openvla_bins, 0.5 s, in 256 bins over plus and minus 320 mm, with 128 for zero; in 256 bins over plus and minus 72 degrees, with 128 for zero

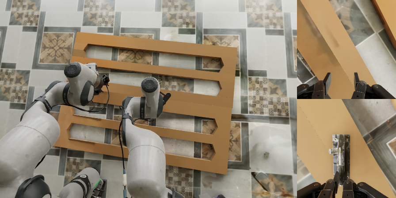R 24 -10 942, 6 14 99, -63 78 -7, 12. L -277 -71 922, 6 12 99, 62 -78 6, 48. Camera 1003, -6 -12 -99

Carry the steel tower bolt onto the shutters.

128 128 128 128 128 128 0 128 128 128 128 128 128 138
